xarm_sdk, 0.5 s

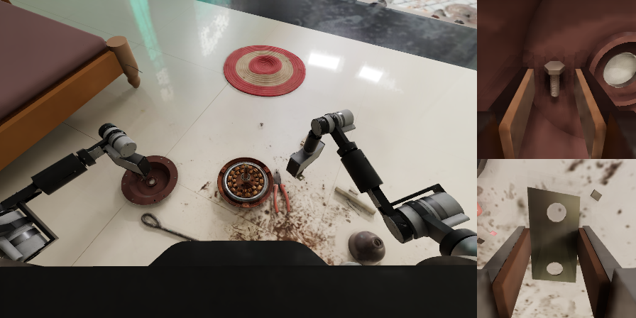R 592 -248 55, 0 0 -100, 65 -76 0, 27. L 596 411 27, 0 0 -100, -39 -92 0, 23. Base. Camera 136 1 878, 54 0 -84, 0 -100 0
right.set_servo_cartesian([591.9, -247.6, 54.9, 179.8, 0.2, 40.5])
right.set_gripper_position(308)
left.set_servo_cartesian([596.2, 410.6, 27.2, -179.8, 0.3, -22.9])
left.set_gripper_position(264)
base.move(0.0, 0.0, 0.0)

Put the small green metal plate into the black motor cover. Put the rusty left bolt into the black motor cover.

right.set_servo_cartesian([552.1, -231.5, 58.9, 179.8, 0.3, 40.6])
right.set_gripper_position(0)
left.set_servo_cartesian([589.5, 410.3, 62.4, -179.8, 0.4, -23.2])
left.set_gripper_position(306)
